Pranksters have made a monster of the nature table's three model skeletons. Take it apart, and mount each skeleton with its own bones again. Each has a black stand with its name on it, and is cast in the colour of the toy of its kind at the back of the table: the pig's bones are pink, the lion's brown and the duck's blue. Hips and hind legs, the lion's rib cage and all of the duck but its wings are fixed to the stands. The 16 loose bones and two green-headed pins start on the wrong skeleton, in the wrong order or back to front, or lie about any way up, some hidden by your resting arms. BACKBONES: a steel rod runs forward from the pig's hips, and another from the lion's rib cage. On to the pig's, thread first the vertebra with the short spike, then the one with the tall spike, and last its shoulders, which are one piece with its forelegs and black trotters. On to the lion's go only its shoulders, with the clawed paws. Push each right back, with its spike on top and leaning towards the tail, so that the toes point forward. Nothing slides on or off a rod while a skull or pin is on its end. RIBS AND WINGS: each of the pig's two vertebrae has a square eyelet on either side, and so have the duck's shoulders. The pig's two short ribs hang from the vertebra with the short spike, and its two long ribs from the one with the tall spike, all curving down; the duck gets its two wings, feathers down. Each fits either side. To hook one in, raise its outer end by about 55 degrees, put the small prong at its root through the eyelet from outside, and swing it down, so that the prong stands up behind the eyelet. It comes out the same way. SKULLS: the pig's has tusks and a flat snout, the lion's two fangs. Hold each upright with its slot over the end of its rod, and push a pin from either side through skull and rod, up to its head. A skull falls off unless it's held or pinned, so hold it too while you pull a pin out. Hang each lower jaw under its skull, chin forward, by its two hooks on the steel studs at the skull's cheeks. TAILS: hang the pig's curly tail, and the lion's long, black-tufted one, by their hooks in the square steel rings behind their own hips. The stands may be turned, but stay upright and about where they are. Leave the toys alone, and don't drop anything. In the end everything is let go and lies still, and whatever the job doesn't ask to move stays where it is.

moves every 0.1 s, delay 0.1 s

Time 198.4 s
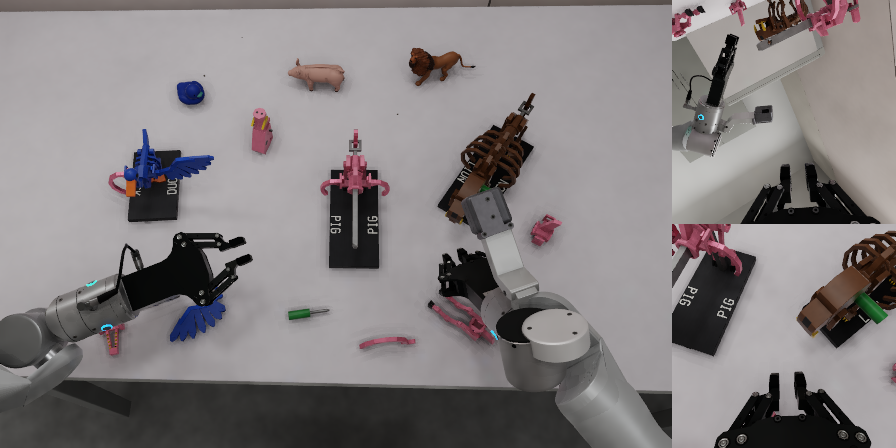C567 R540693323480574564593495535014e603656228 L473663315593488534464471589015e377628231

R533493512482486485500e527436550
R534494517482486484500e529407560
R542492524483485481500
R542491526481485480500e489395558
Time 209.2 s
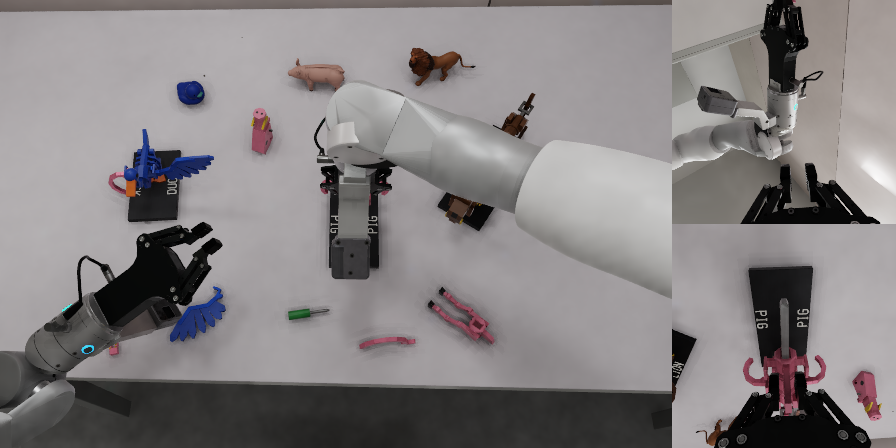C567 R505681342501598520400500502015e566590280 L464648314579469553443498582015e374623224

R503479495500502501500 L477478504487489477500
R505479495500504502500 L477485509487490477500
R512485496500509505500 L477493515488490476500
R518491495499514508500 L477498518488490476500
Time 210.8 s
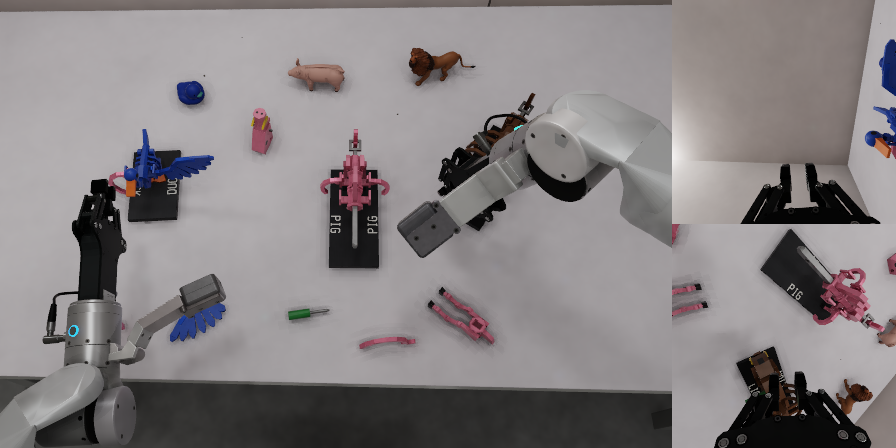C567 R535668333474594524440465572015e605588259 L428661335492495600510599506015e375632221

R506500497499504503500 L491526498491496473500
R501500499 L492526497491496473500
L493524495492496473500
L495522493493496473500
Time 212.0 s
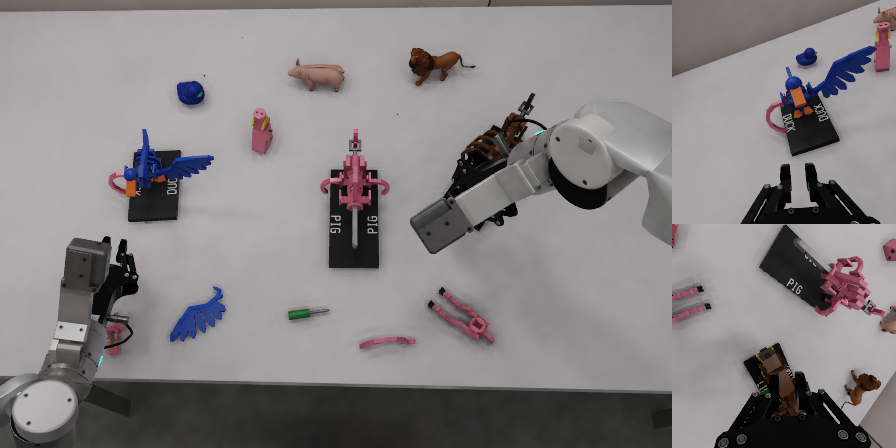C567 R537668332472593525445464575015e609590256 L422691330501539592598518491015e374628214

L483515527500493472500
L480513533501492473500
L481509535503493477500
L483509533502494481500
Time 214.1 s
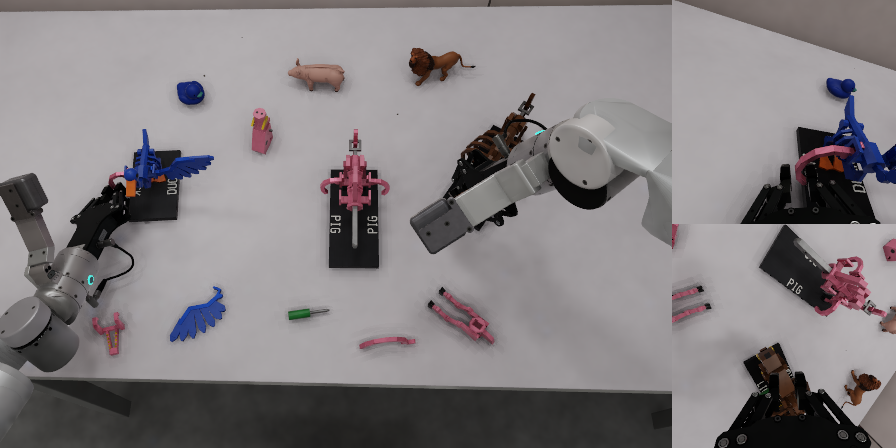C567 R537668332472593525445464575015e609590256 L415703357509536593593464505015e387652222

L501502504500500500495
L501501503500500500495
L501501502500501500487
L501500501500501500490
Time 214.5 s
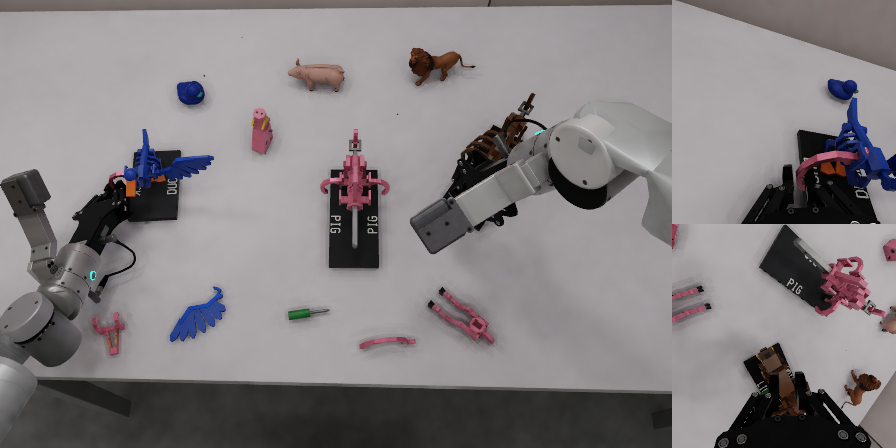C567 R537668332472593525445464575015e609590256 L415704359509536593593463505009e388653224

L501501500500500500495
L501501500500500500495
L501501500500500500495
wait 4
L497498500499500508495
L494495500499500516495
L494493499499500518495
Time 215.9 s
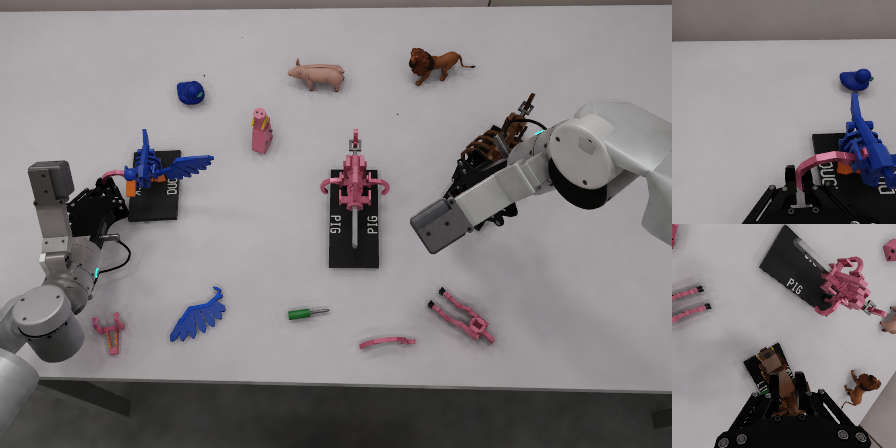C567 R537668332472593525445464575015e609590256 L411700359496538592600498505006e385649226

L495491500499500518495
L495491500498501518495
L495490500498501518495
L495490500499500518495
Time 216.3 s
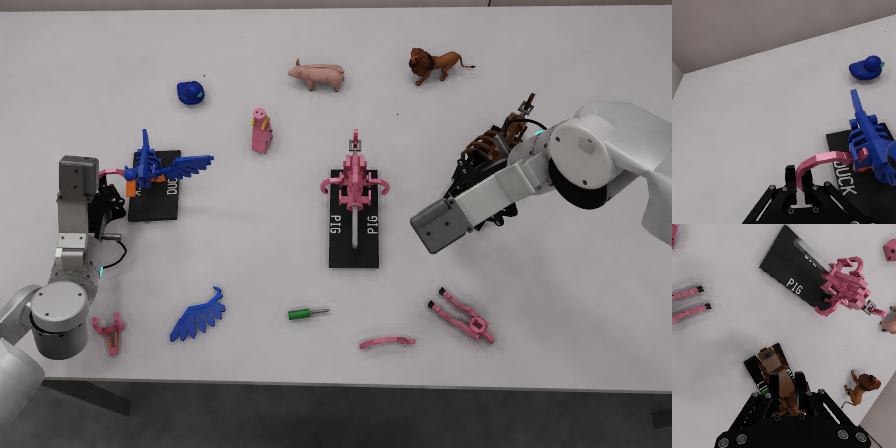C567 R537668332472593525445464575015e609590256 L409697359487537592597525504006e385647227

L496490500499500518495
L497491499498500518495
L498491499498500518495
L499491500499500518495
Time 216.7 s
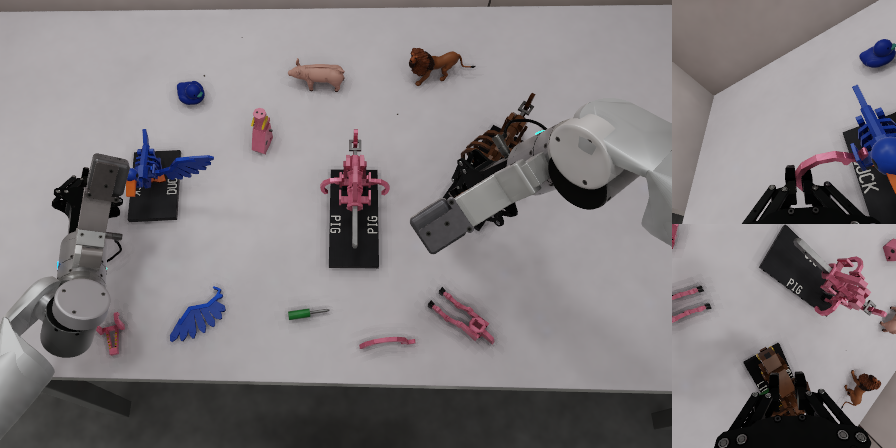C567 R537668332472593525445464575015e609590256 L407693358476533591586551504006e385646230

L500490500499500517495
L501494500499500509495
L499498501
L494501500
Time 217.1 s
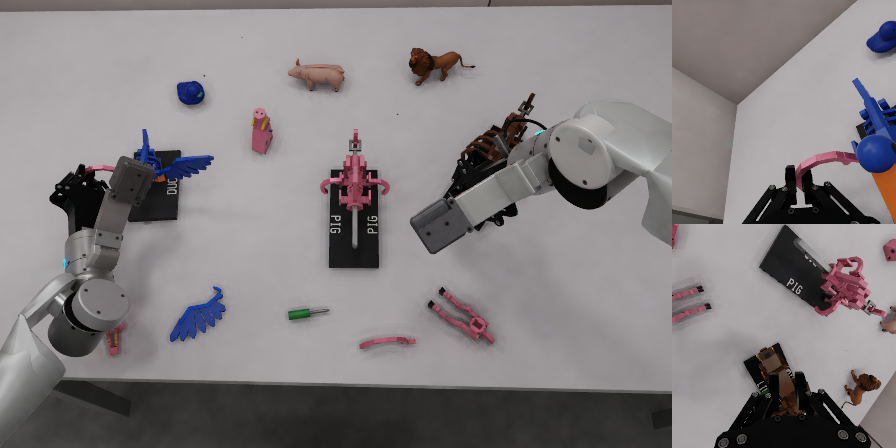C567 R537668332472593525445464575015e609590256 L407691358470529591575566504006e385646231

L490503500
L483506499
L479508498
L485505498
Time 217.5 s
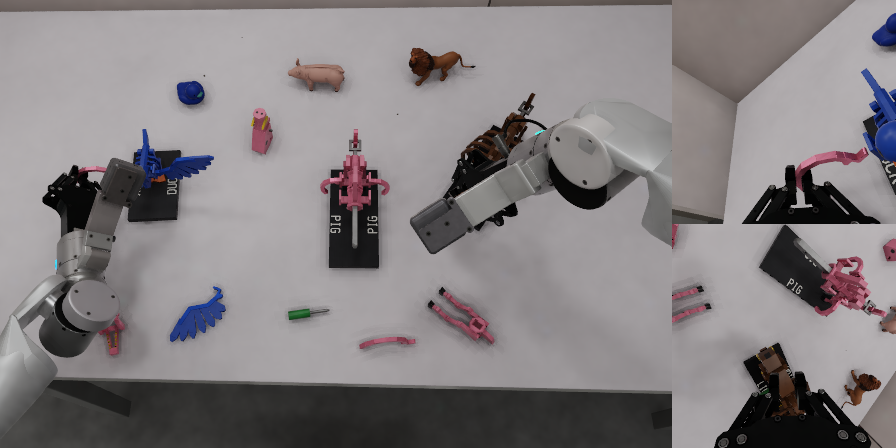C567 R537668332472593525445464575015e609590256 L402692358471529591575566503006e384645231

L494501499
hold
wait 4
L499488503
L498476506
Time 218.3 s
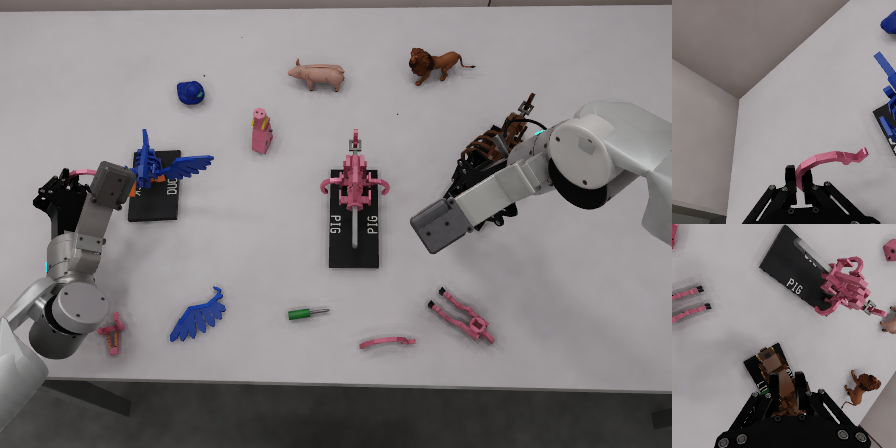C567 R537668332472593525445464575015e609590256 L400693358470529591575566503006e383643230

L497459510
L497449513501501500495
L503448511
L509454506
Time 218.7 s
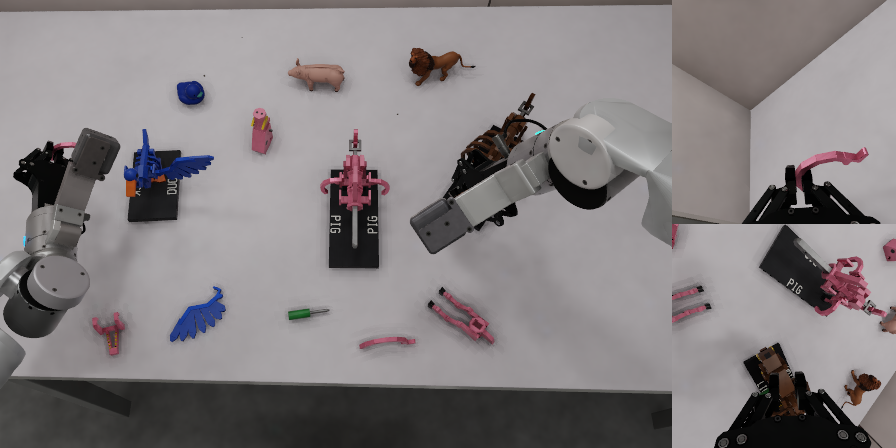C567 R537668332472593525445464575015e609590256 L399677362471529591575566503006e381639231

L524467497
L533475491501501500495
L547489483
L557497477501502499495
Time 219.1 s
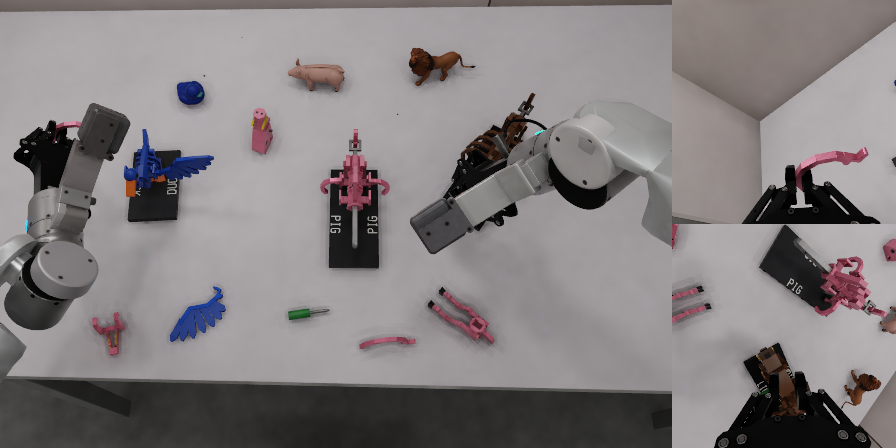C567 R537668332472593525445464575015e609590256 L409665359471528591575567503006e381638232

L563503474500503499495
L562504473499503499495
L563505473499503499495
L563505473e532537505
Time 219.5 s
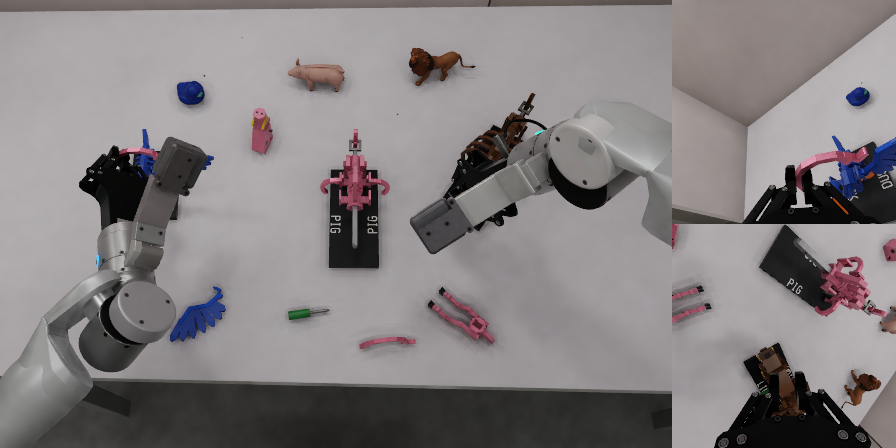C567 R537668332472593525445464575015e609590256 L432664348473527592575566502006e388647234

L563506474500502499495e538540504
L562506474500503498495
L557514482499503498495
L553519491e546530501
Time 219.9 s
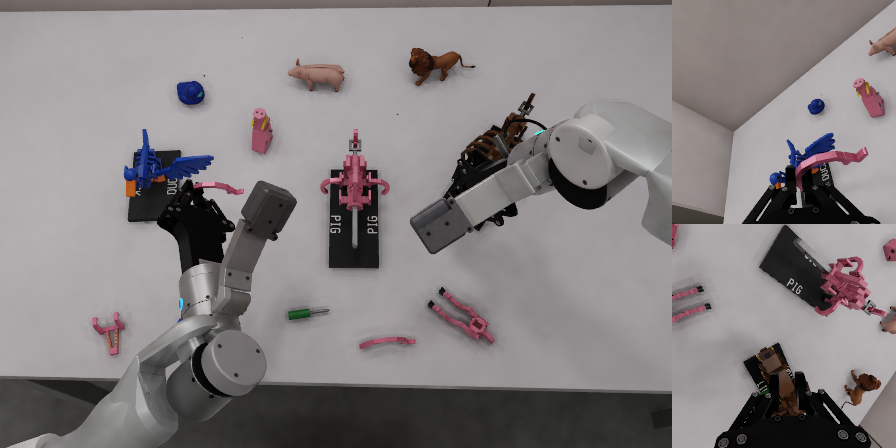C567 R537668332472593525445464575015e609590256 L456666338475527593575566501006e402661236

L542529504e542524502
L535539513
L524539519
L521535522
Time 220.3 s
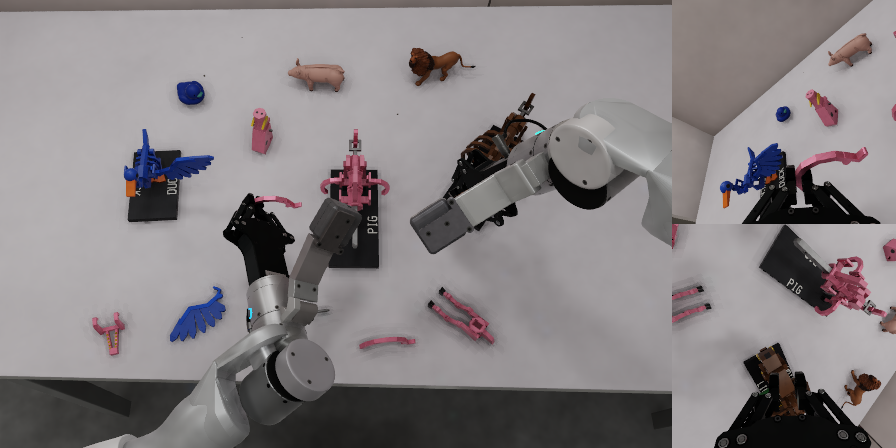C567 R537668332472593525445464575015e609590256 L472678340476528593576565500006e417669237

L517525518e524507505
L517516512e524508501
L515508505
L513500502
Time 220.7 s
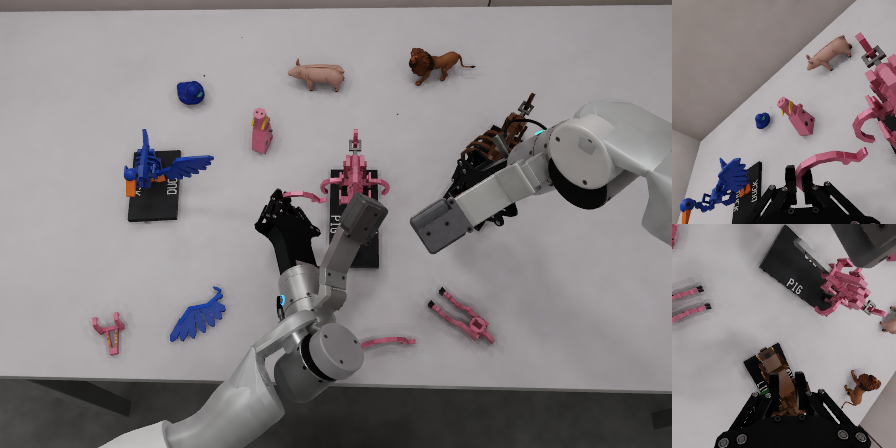C567 R537668332472593525445464575015e609590256 L479687346477528593576565500006e425671240

L508496501
L503499500
hold
hold
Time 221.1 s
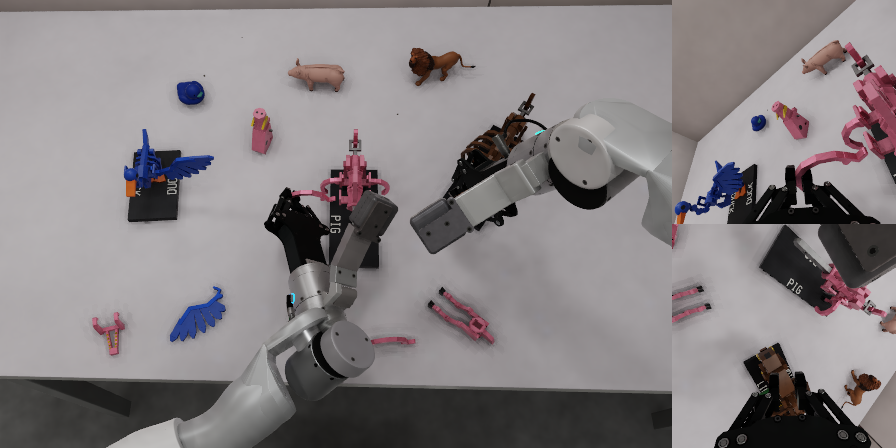C567 R537668332472593525445464575015e609590256 L481686346477528593576565500006e428672240

L504499501
L507498501
L506497501
L505497500
L506497500e511504496
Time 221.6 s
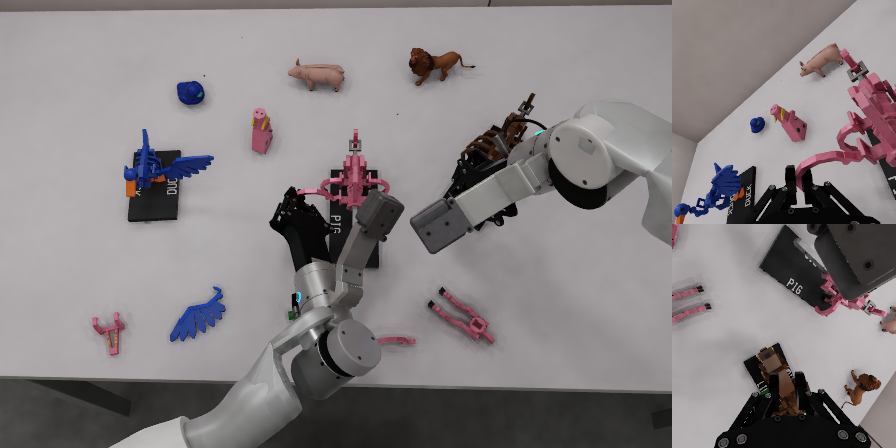C567 R537668332472593525445464575015e609590256 L483686346476528593576565500006e430672241

L506498500e511505495
L502502499
hold
hold
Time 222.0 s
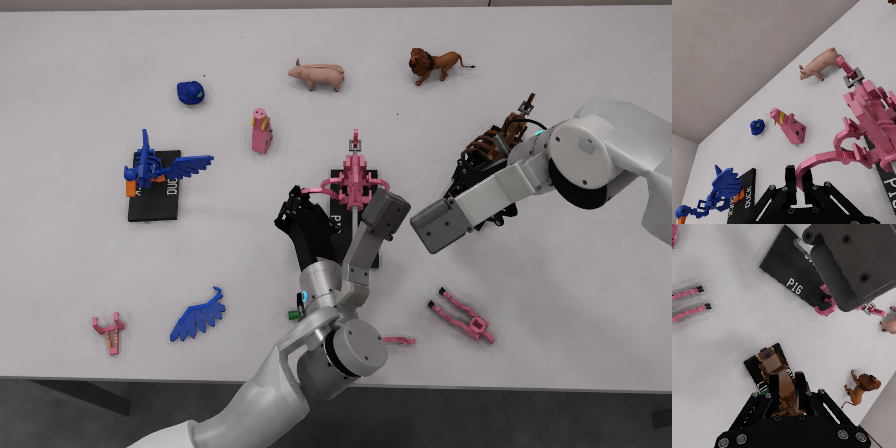C567 R537668332472593525445464575015e609590256 L485685346476528593576565500006e432673239

hold
L501503500500500496495
L502506500500500491495
L502507500500500488495
L501506500500500487495
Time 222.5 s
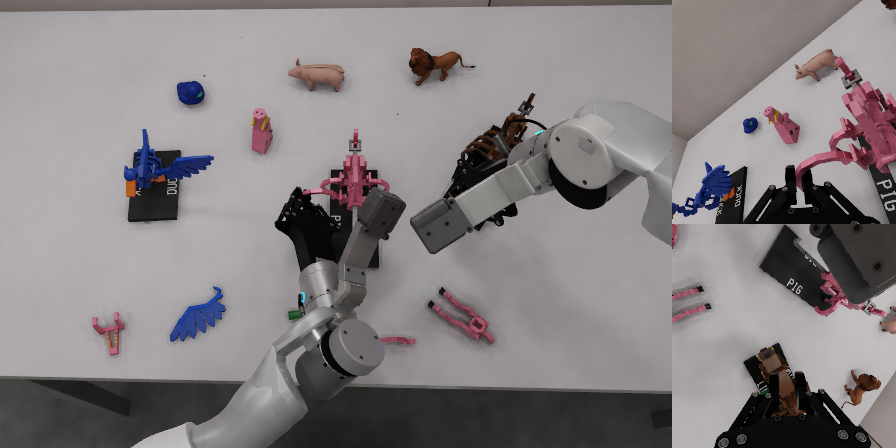C567 R537668332472593525445464575015e609590256 L486687346479530593581558499006e432674238

L500507500500500486495
L500507500500500486495e499505487
L500507499500500486495e501505487
L501507499500499486495
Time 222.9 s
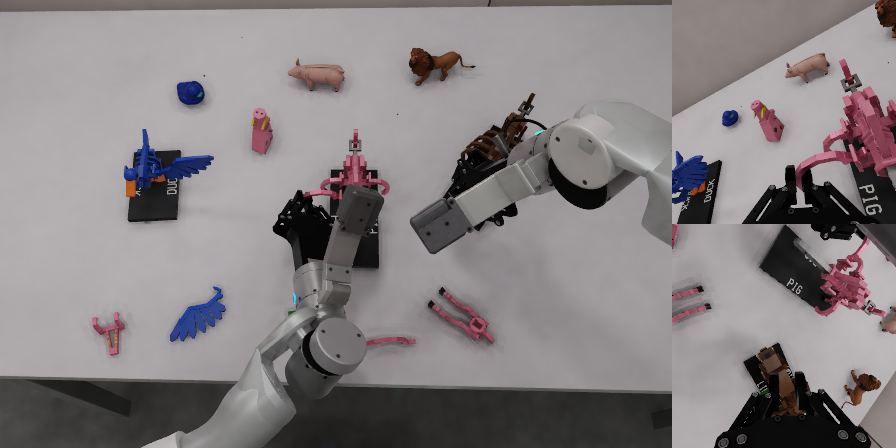C567 R537668332472593525445464575015e609590256 L486689346486534593591541499006e431675234

L503507500500500486495
L503507500500500486495
L502506499500500486495
L502506500500500486495
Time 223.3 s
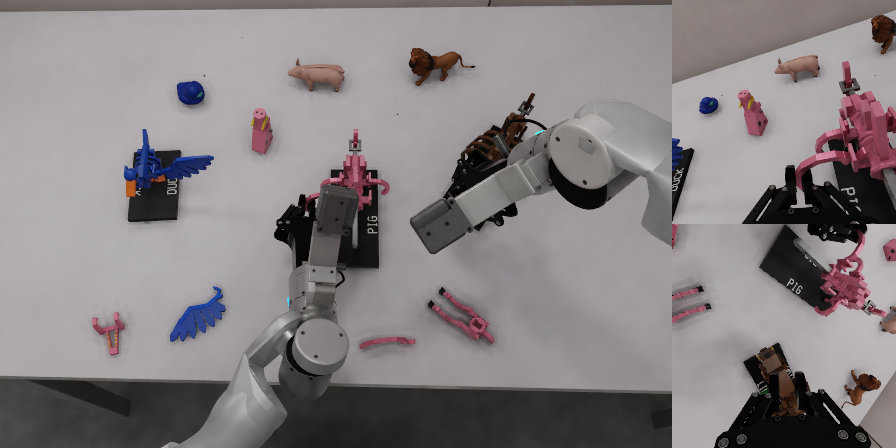C567 R537668332472593525445464575015e609590256 L488692346494537593598521498006e431676230

L502506500500499486495
L502507500500499486495
L504507500500500486495
L504507500500500486495
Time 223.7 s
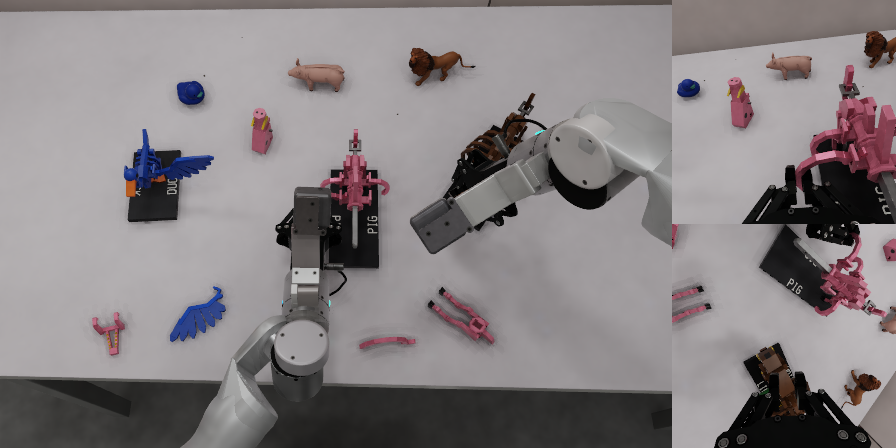C567 R537668332472593525445464575015e609590256 L489694346501538593600500498006e431677227

L502505499500499492495
L502505499500499492495
L504505500500500488495
L504506500500500486495
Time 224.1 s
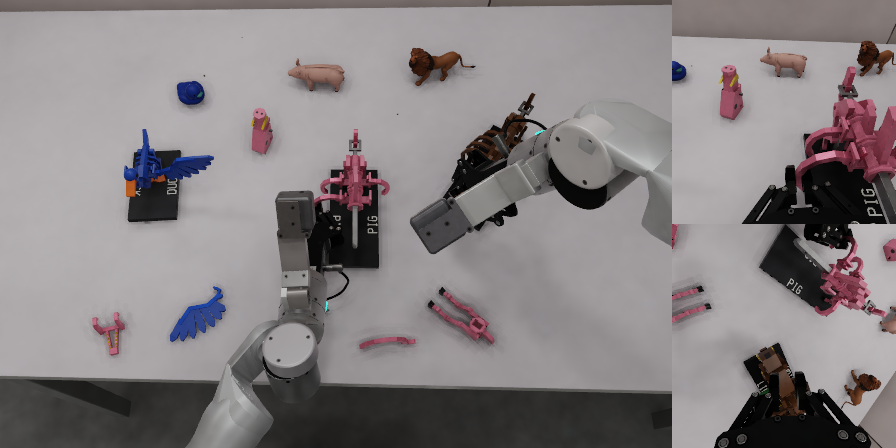C567 R537668332472593525445464575015e609590256 L491696346507537593599485499006e431678224

L504506500500500486495
L502505500499500492495
L500503500
hold
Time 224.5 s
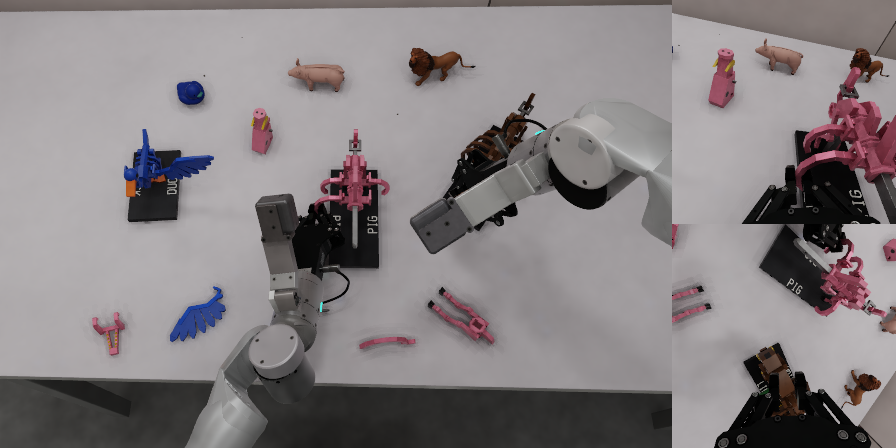C567 R537668332472593525445464575015e609590256 L492698346513536592596471499006e431679222

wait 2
R498503494502490499500 L500500500500499500514
R496507489505480498500 L500500500500499500510
R496510486506475497500 L499496489500500500507
R495511485506473497500 L498492479
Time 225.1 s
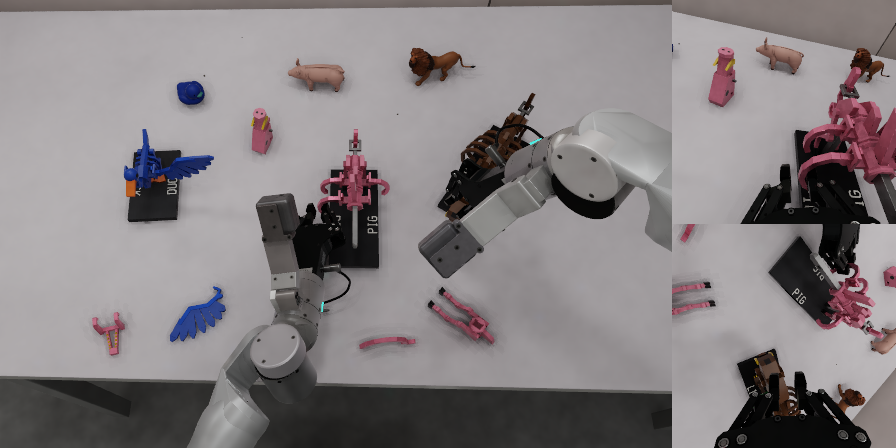C567 R536669329470592524430461561015e610591255 L492698345512537592595470499015e431679221

R495511484506473497500 L494487477500501501500
R496512484506473497500 L490485478499502502500
R495512484506472497500 L479477485498503503500
R495512484505473497500e502510501 L470471491498504503500
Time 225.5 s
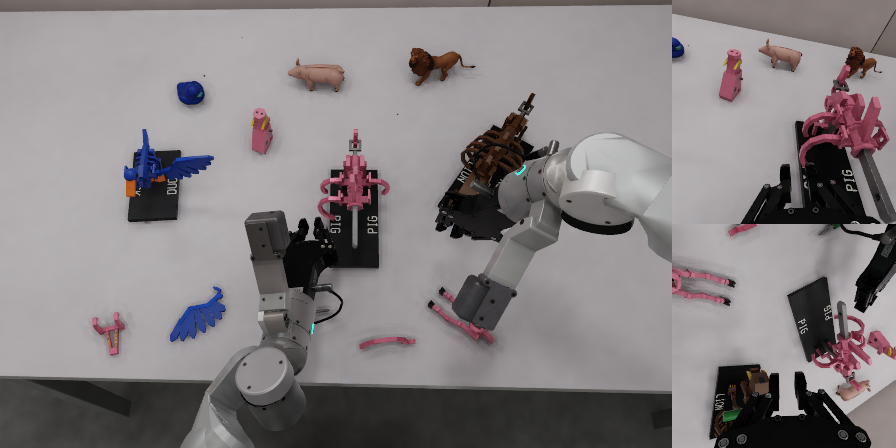C567 R533673323465592520410461522015e611592255 L489693337514539591596472497015e425678216

R495512484505473497500e501512502 L461462494498504504500
R494511485506473497500 L458459492497505505500
R494511485506473497500 L460460494498505505500
R493511484506472497500 L464464495499504505500
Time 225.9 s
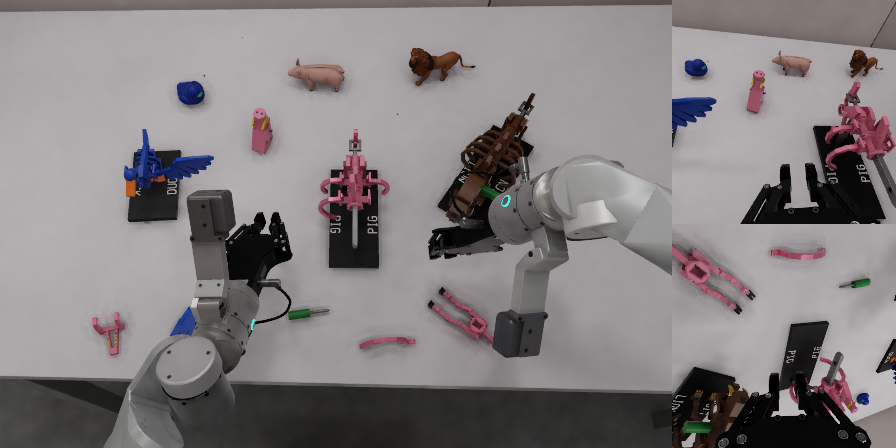C567 R531678317464592513408467479015e611595255 L474679334518545588597477491015e414674214

R494511484506472497500 L471471496499503504500
R494511484506472497500 L477477497499503503500
R493511484506472497500 L484484498
R493511484506472497500 L488488500500501502500
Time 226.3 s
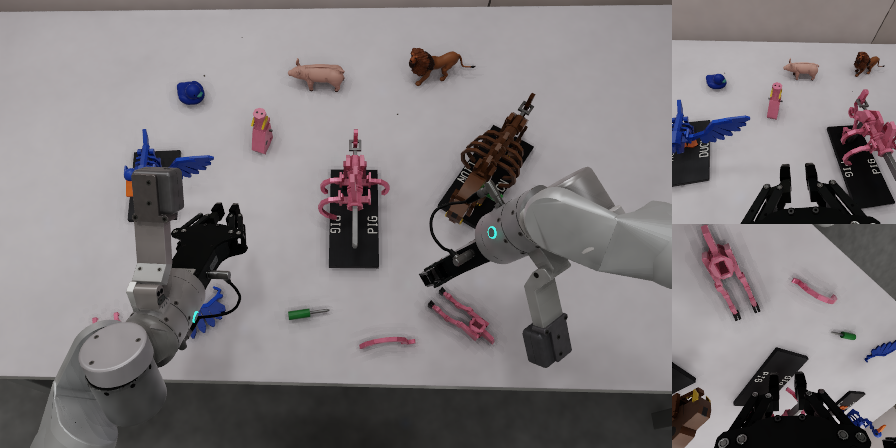C567 R528682311464593508424476439015e609597258 L464670332521548585597481487015e406670215

R493510483505472497500 L495494499
R493511483505473497500 L497496501
R494511484506472497500
R494510484506472497500
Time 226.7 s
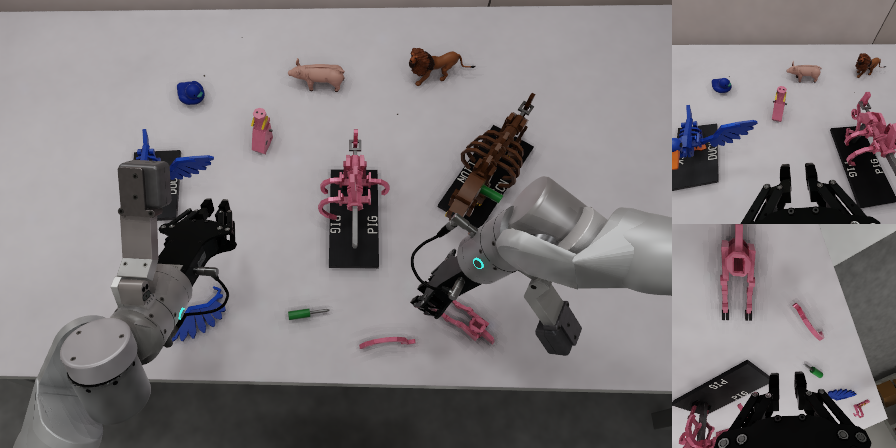C567 R525686305467594502456486412015e606597261 L462667332521548585597482486015e405670215

R494510484507472496500
R495510484507472496500
R495511486505476497500
R495513488504480497500
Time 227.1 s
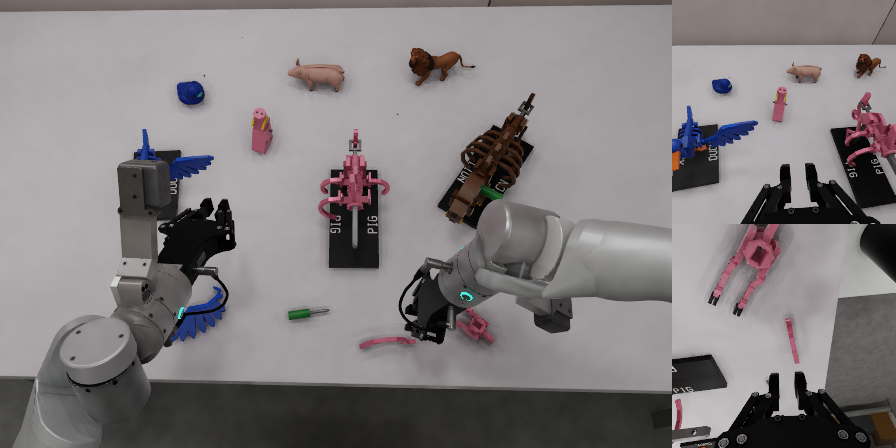C567 R522691299472596499495497400015e600593265 L462667332521548585597482486015e404669215

R496515493502489498500
R496515496500497499500
R499510499
R500504499
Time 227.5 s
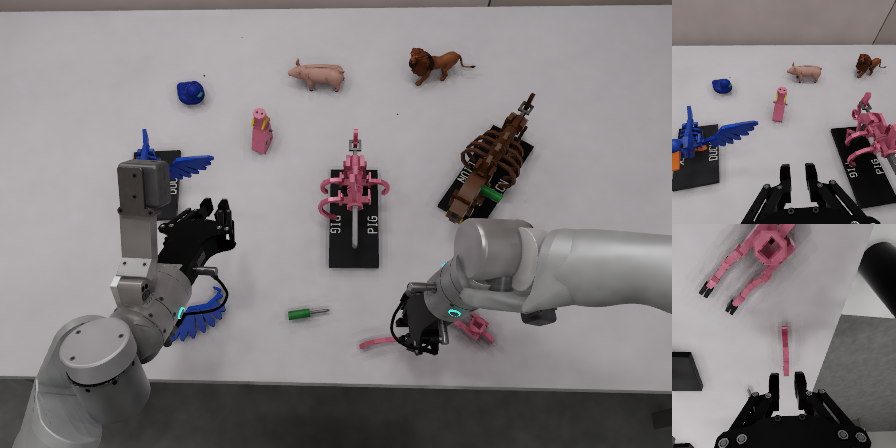C567 R520696296474597498508500400015e596593268 L462667332521548585597483486015e404669215

hold
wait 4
R498507499
R497513499
R498512499
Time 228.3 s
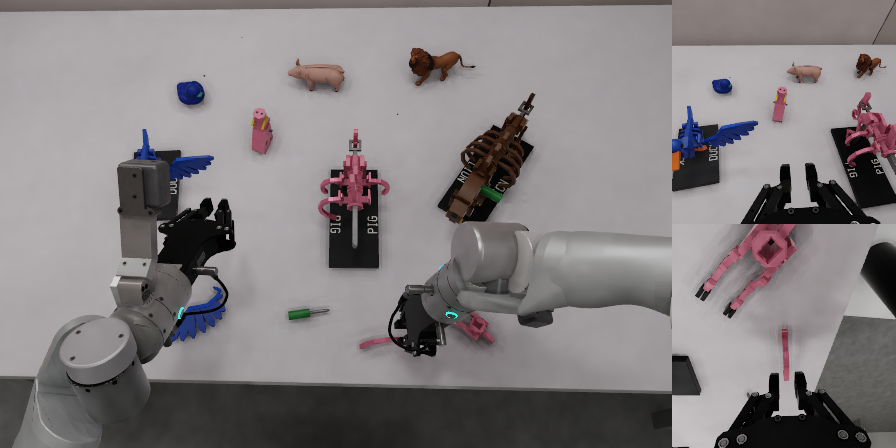C567 R520698296474597498508500400015e595595269 L462667332521548585597483486015e404669215

R498510500
R497509500
R498508499
R499506499
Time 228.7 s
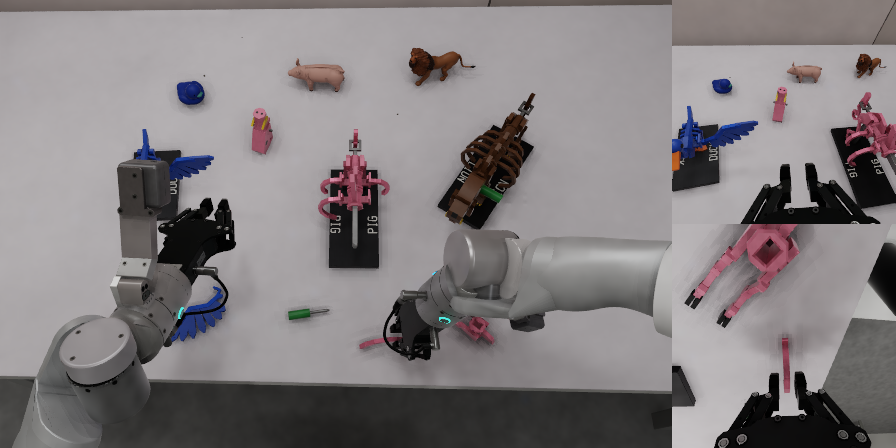C567 R519702296474597497508500400015e594597271 L462667332521548585597483486015e404669215

R499506500
R498506500
R498506500
R499505500500499501494
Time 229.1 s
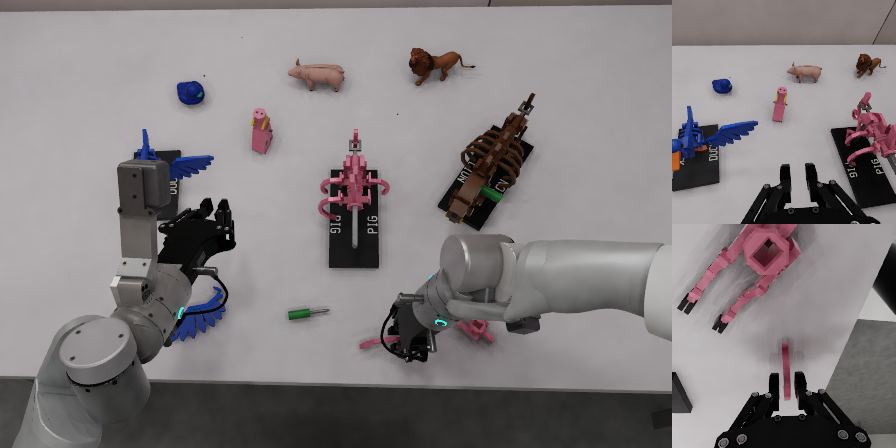C567 R518705296474597497508500400015e593598271 L462667332521548585597483486015e404669215

R499503500500500501494
R500502499500500500487
R500500500500500500491
R500500500500500500495
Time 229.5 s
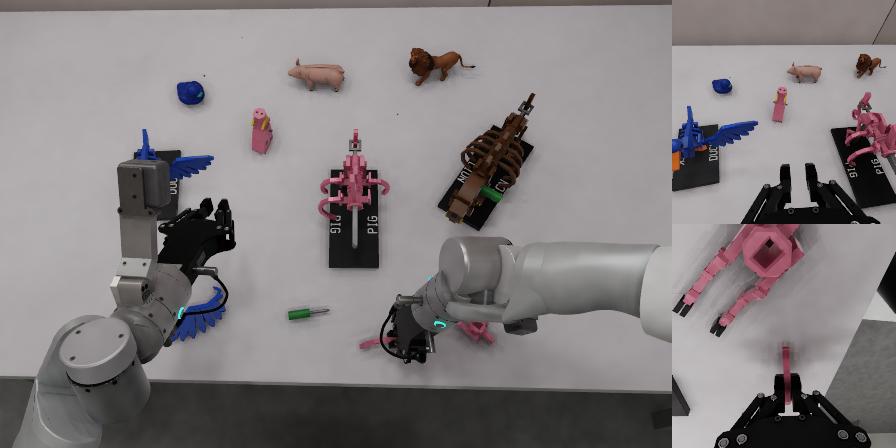C567 R518706296474596497509500400005e593599272 L462667332521548585597483486015e404669215

R500500500500500500495
R500500500500500500495
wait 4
R500490500
R500480500
R500474501
R500474502
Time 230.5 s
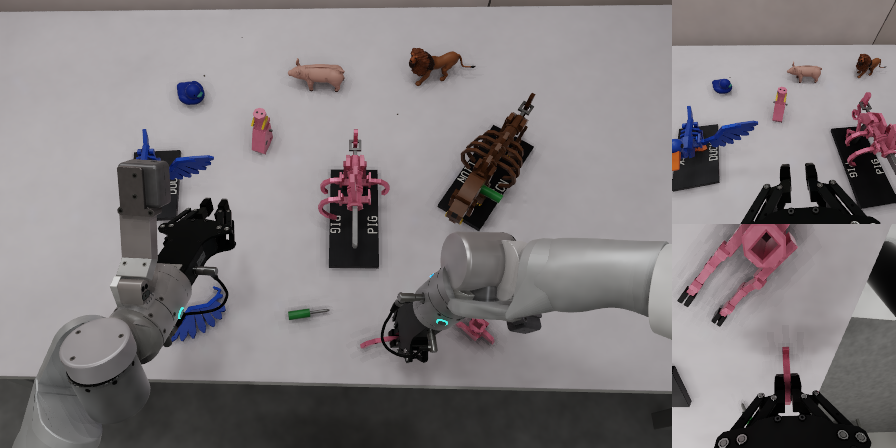C567 R518701296474596497509499400005e593597271 L462667332521548585597483486015e404669215

R499484502
R499494502
hold
hold
